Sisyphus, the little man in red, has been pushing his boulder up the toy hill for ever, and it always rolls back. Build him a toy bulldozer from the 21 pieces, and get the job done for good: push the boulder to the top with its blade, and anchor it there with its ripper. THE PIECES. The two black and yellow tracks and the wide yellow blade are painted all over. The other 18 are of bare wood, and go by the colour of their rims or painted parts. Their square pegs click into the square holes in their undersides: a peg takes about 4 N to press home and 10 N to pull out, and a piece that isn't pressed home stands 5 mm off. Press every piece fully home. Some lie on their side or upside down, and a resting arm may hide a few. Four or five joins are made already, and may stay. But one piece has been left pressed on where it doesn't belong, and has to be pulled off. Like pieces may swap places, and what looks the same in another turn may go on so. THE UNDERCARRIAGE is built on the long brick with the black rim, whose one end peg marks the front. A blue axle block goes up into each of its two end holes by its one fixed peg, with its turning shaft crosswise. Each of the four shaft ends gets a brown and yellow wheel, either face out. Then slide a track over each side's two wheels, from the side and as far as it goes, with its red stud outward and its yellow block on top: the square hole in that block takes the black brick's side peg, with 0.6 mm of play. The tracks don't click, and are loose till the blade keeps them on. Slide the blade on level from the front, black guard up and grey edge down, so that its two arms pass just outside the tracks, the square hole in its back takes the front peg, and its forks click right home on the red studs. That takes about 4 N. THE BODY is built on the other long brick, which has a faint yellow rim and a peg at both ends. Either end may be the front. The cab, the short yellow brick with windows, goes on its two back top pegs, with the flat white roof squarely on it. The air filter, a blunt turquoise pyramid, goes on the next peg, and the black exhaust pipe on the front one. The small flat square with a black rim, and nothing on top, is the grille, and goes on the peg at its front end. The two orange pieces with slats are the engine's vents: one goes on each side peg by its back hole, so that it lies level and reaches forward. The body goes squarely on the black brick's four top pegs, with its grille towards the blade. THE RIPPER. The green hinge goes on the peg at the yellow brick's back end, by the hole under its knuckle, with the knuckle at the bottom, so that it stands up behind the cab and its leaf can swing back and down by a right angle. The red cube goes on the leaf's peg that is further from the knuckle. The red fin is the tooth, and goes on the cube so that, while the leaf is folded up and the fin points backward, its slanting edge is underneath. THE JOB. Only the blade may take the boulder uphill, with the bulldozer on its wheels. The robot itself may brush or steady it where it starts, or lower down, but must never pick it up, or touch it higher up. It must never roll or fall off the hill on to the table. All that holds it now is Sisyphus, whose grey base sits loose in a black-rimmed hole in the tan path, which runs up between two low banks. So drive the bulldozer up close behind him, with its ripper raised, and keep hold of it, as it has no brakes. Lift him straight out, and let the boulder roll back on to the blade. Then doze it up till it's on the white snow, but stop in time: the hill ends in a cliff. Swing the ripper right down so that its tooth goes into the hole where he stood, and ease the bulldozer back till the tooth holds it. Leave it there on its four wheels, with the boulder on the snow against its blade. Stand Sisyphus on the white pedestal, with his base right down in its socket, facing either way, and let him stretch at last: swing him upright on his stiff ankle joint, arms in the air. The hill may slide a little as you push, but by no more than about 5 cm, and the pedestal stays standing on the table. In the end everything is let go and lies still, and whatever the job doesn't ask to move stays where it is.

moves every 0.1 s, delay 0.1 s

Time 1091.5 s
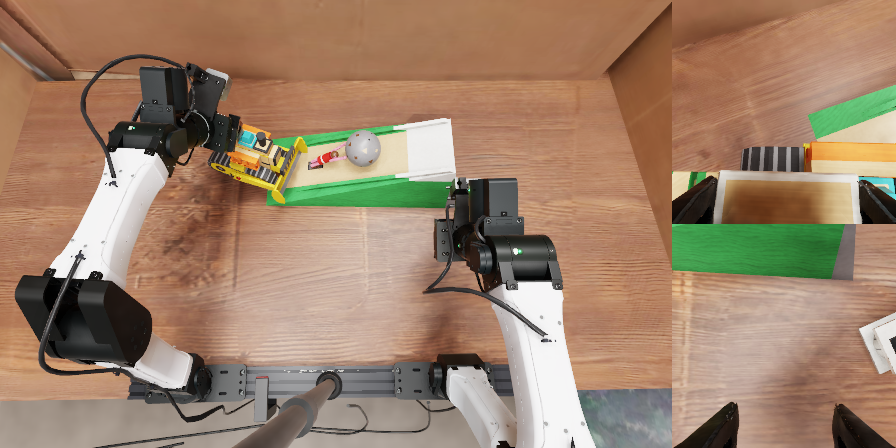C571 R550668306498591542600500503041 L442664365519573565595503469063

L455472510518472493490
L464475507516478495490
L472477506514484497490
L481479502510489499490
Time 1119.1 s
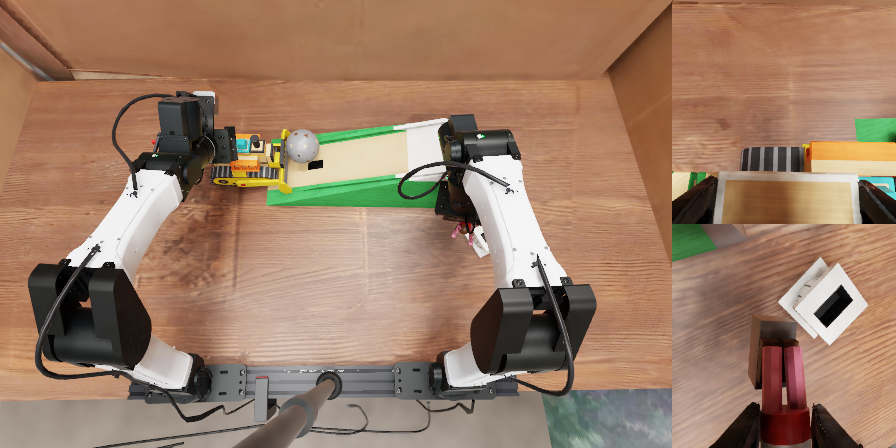C571 R564678316532595495589468468022 L435677365502571570600499497063

R526501505506529495490
R526501505505529495490
R525502504505528494490
R526502504505528494490
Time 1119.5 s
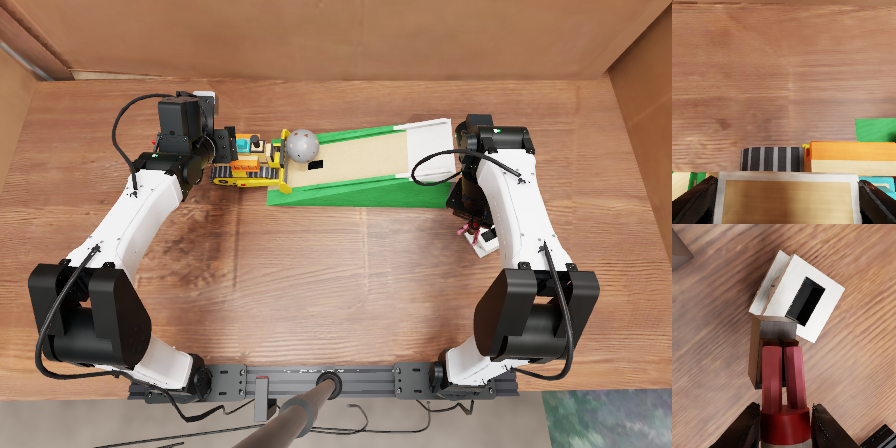C571 R570681315531594488577468445022 L435677365502571570600499497063

R524502503505526494490
R523501503504524494490
R518505503503518494490
R514507503503513495490
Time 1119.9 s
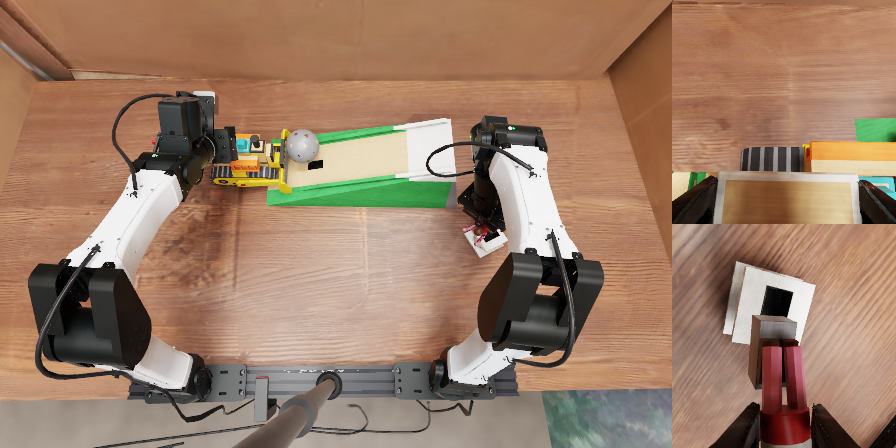C571 R576683314530594481560467427022 L435677365502571570600499497063

R512509503502509495490
R511509500501507496490
R509511497499505496490
R508511497498503496490
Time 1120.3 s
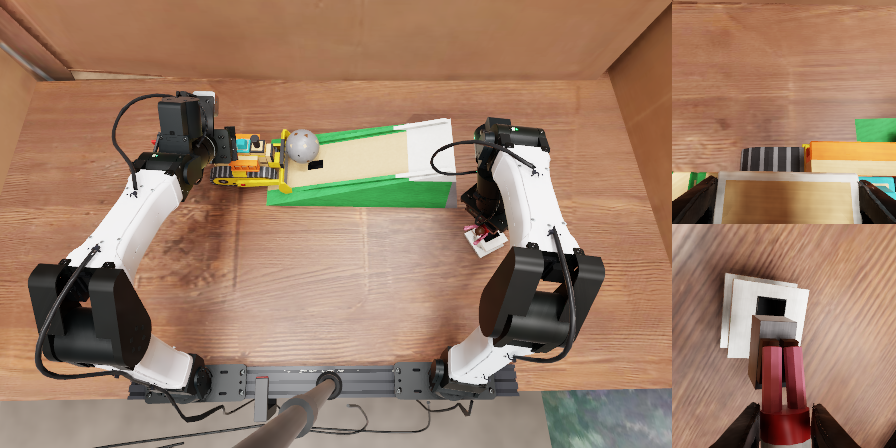C571 R577685314529594481554467422022 L435677365502571570600499497063

R507511497498503496490
R508511497498502496490
R508509497498502497490
R507506498498502497490
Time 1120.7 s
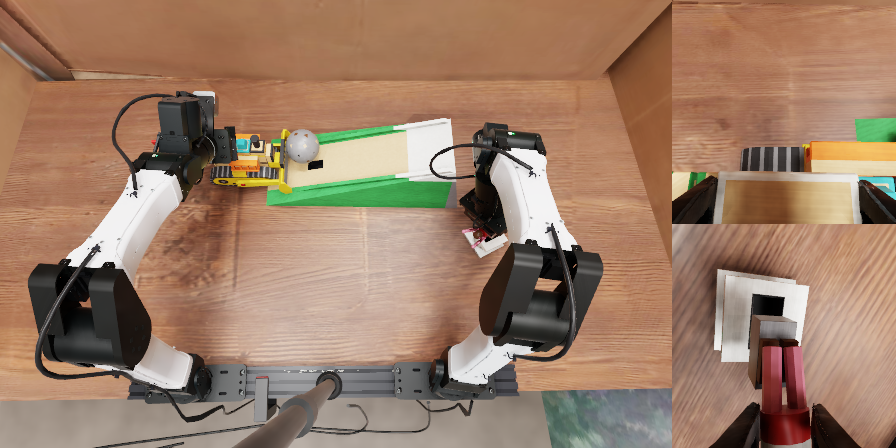C571 R577688313529593479552466422022 L435677365502571570600499497063

R507504499499502497490
R507504499499502496490
R507503499499501496490
R508503500499501496490
R508502500500501497490
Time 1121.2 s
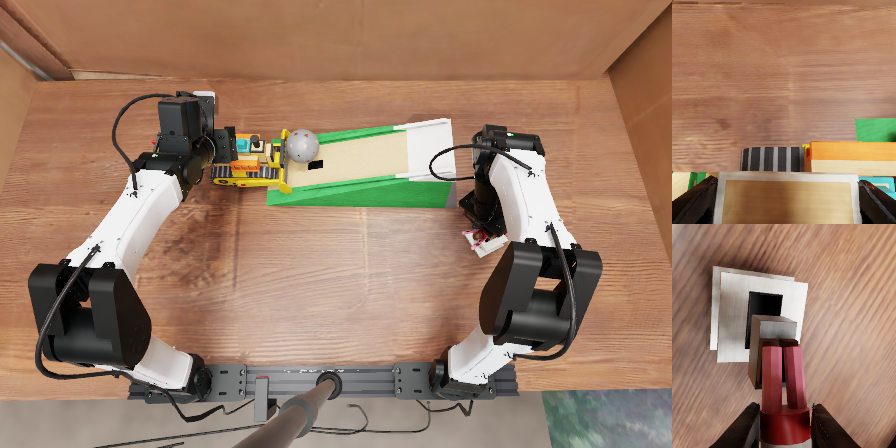C571 R577689312529593478552465422022 L435677365502571570600499497063

R508502500500501497490
R507502500499501497490
R507502500499501497490
R507502500499501497490
R507502501500501496490
R507502501500501497490
R507502500499501497490
R507502500499501497490
R508503500499501496490
R508504500499501496490
R508507500499501496490
R508509500499501497490
R508512500499501497490
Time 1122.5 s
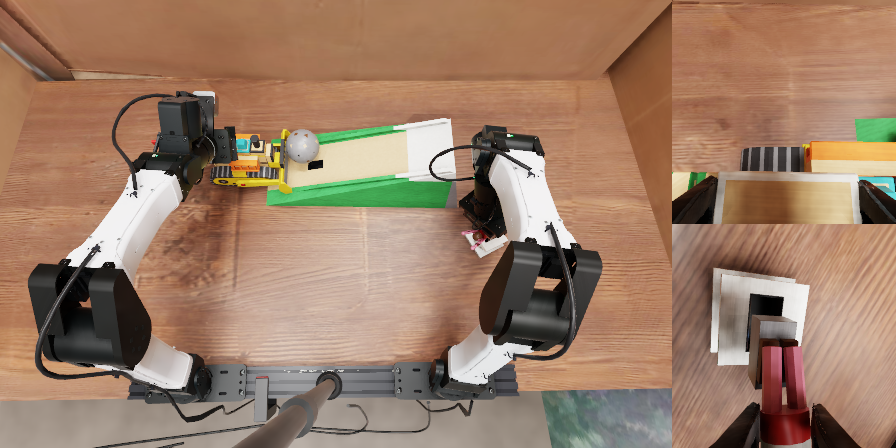C571 R577690313529593478552466422022 L435677365502571570600499497063

R507512499499501497490
R507512498499501497490
R507511498498501497490
R507511499498501497490
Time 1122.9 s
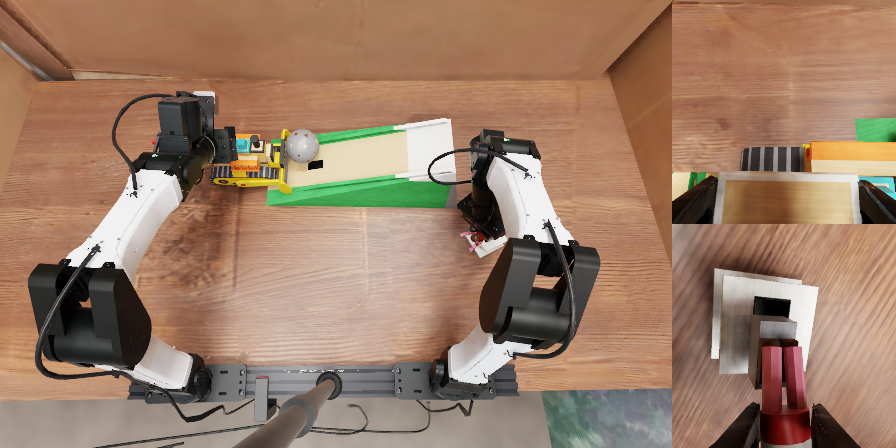C571 R577693313529593479552466422022 L435677365502571570600499497063

R507512500499501497490
R507509499499501497490
R507509498499501497490
R506509498498501498490
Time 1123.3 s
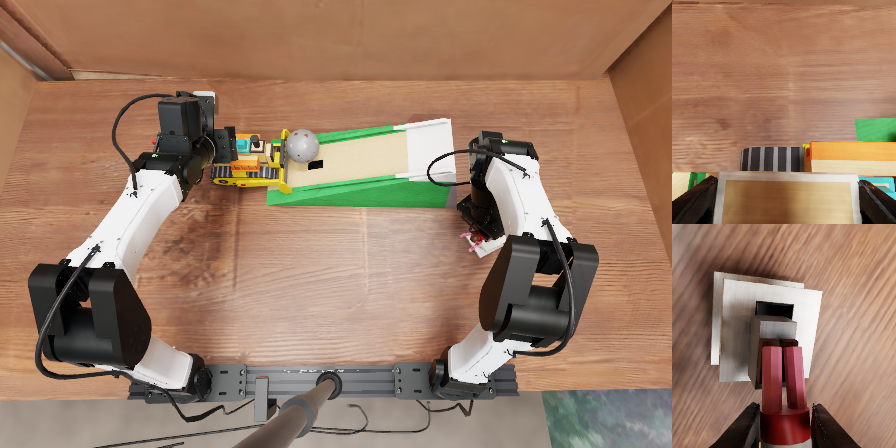C571 R578694313530593479552465422022 L435677365502571570600499497063

R505509498498501498490
R505509498
R505509498
R505509498
R505509498
R505509498
R504508497
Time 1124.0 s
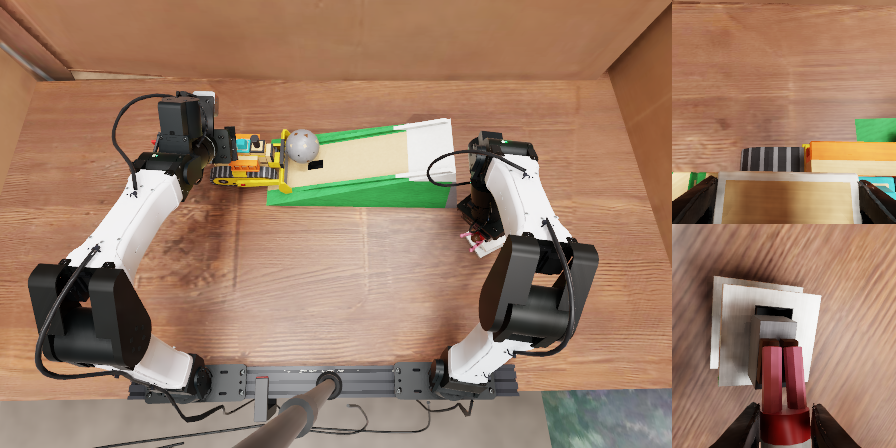C571 R578694313531593479552465422022 L435677365502571570600499497063

R503508497
R502508497
R502508497
R502508497
R502508497
R502508497
R502508497
R502508497
R502508497
R502504497
R502500497
R502493498499502499490
R502486499
R503488499
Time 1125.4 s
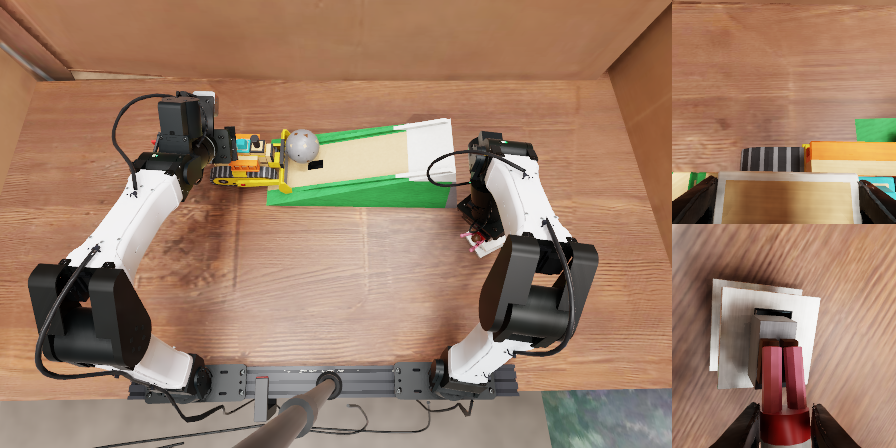C571 R578694312531592478551464422022 L435677365502571570600499497063

R504490503502502499490
R504495506504502499490
R504498507504501499490
R503500506503501499490
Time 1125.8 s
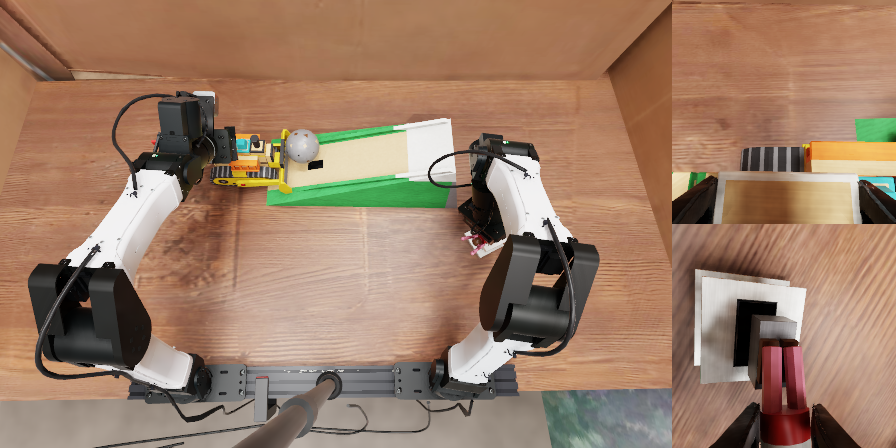C571 R579694311531592476551463422022 L435677365502571570600499497063

R502502503
R502505500
R501506500
R501503500
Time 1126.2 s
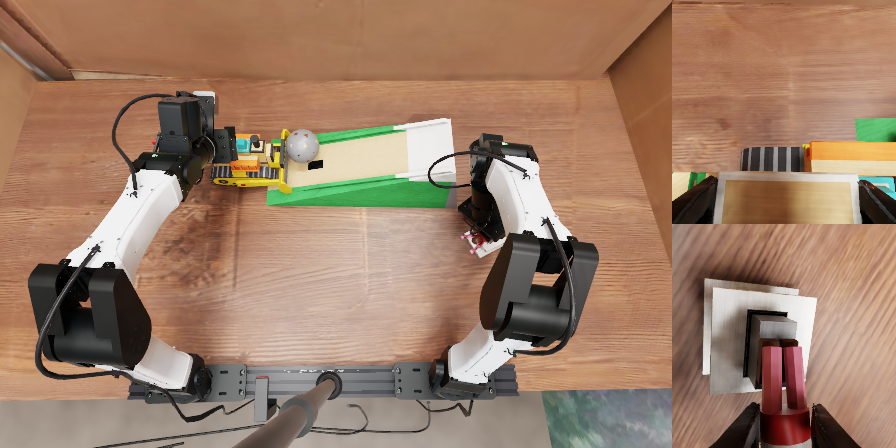C571 R579696312531592478551464422022 L435677365502571570600499497063

R501501500
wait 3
R501498500
R501499500
hold
R501498500
R501498500
R501498500
R501499501
R501499501
R501499500
R501498500
R501498500
R501498500
R501499501
R501501501
R501505501
R501507501
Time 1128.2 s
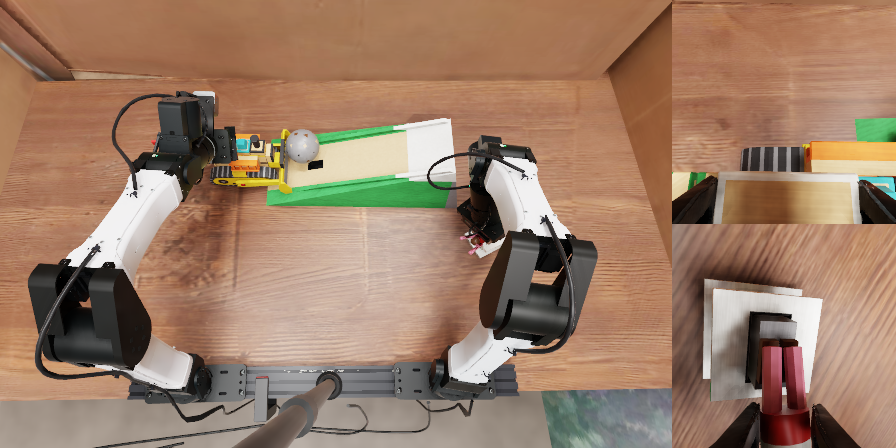C571 R579697312531592478550464421022 L435677365502571570600499497063

R501508500
R501508500
R501505500
R501503500
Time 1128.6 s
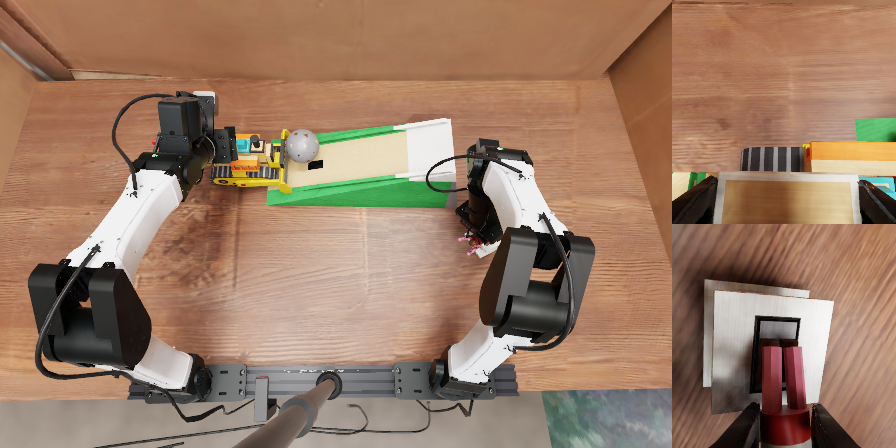C571 R579700312531592478550464421022 L435677365502571570600499497063

R501503500
R501501500
R501500500
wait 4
R501500500500500499515
R501500500500500499515
R501494505502500499512
R500489509503500499500
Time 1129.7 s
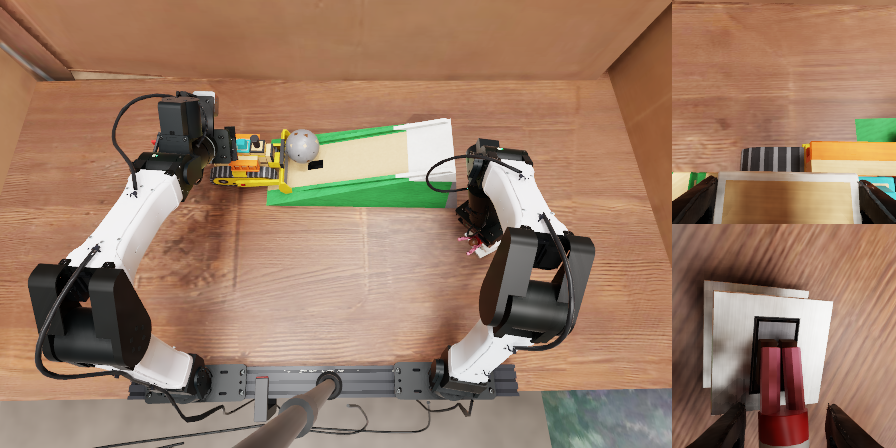C571 R579700312531592478550464421035 L435677365502571570600499497063

R499482512504500499500
R497476516506500499500
R495472515506500499500
R493470513506500500500
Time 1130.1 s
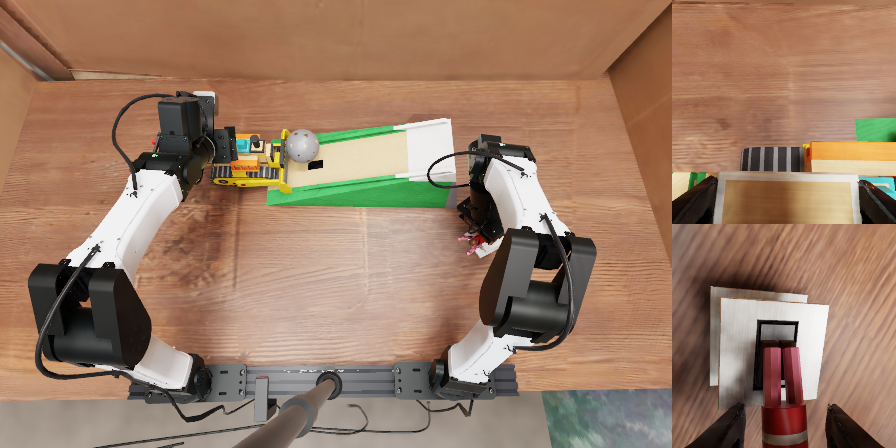C571 R579697313532592478549465420035 L435677365502571570600499497063

R493468511507501502500
R492466510509502504500
R492470505511505507500
R494473501512507509500
